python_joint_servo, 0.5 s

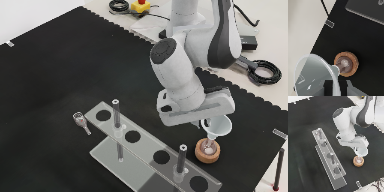R joints 26 28 12 -115 33 138 20, 450 402 155, -26 38 -89, 50 -73 -46, 8. Camera 949 618 813, -51 -46 -72, -67 75 0
arm.servo_j([0.447, 0.486, 0.202, -2.005, 0.583, 2.406, 0.356])
arm.gripper.move(0.008)

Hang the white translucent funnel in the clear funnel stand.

arm.servo_j([0.439, 0.367, 0.200, -2.006, 0.549, 2.297, 0.424])
arm.gripper.move(0.000)
